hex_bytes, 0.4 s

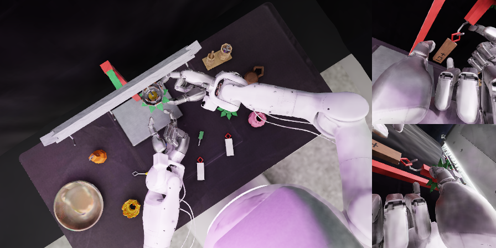R -61 812 154, -85 0 -53, 52 -18 -83, 36, tips -52 -72 197, -50 -118 197, -27 -77 97, -7 -80 91, 11 -88 81. L -87 877 95, -46 -26 85, 83 20 52, 42, tips -51 71 195, -51 122 196, -27 77 97, -6 80 92, 12 87 83. Camera 1045, 0 100 8, 100 0 0

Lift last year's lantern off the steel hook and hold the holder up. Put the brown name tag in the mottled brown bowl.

8008008008008008009D580080080080080080080080080080080080080080080080985180D84A79970A926800800800800800800800800800800800800800800800
